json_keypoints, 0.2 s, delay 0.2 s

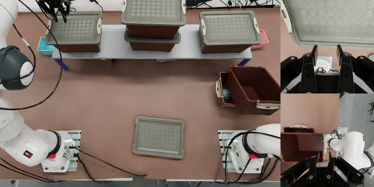R 201 -570 380, -44 9 -89, -90 1 44, 40. L 563 433 390, -30 8 -95, -2 -100 -8, 40. Camera -43 32 1036, 32 2 -95, 0 -100 -3
{"right": {"points": [253.4, -580.4, 487.0, 227.3, -570.2, 366.5, 173.9, -569.4, 392.9]}, "left": {"points": [598.2, 423.6, 504.5, 562.0, 403.3, 387.9, 563.0, 463.3, 392.7]}}

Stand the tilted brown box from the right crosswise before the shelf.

{"right": {"points": [240.8, -575.5, 451.5, 219.3, -557.8, 331.0, 165.1, -555.2, 355.9]}, "left": {"points": [598.5, 423.6, 504.5, 562.3, 403.4, 388.0, 563.3, 463.2, 392.7]}}
